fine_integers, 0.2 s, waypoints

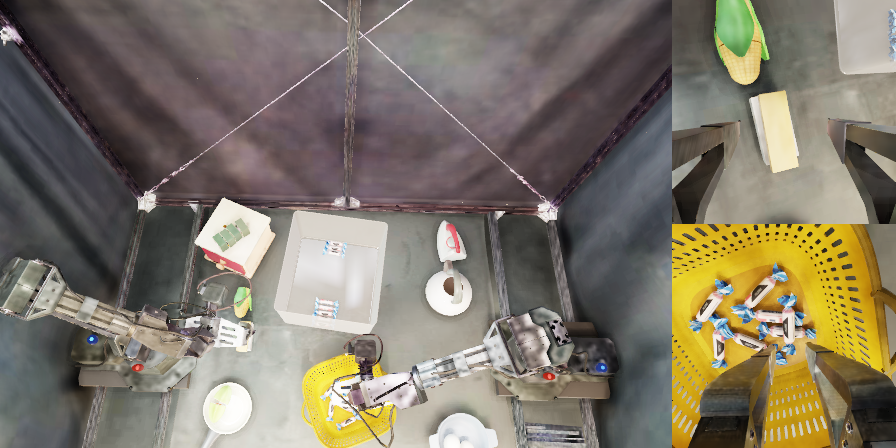R -103 -49 65, 9 2 -100, 7 -100 -1, 24. L 44 263 86, 36 -32 -87, -21 -94 26, 62. Camera -220 12 1243, 43 1 -90, 2 -100 0
-10282,-4923,6515,-31199,-1056,-1402,2355,4438,26262,8553,27719,-2284,5785,6230

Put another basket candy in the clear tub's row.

-10393,-5054,6300,-31235,-1108,-1508,2432,4438,26260,8556,27715,-2312,5789,6230
